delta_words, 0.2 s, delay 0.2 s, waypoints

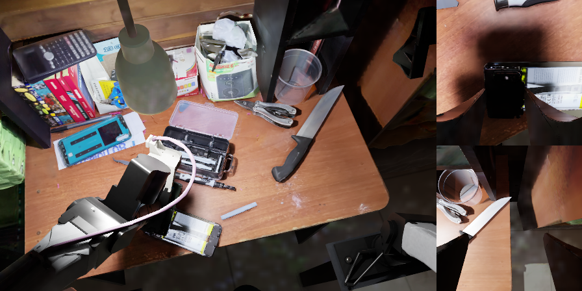R 341 463 383, -17 57 81, 98 1 19, 87. L -123 717 176, 19 87 45, 94 -3 -35, 43. Camera 762, 0 91 41, 100 0 0

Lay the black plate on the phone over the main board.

R right 0 tipaway 0 L down 13 away 2 tipnear 3 tipleft 3 close 12
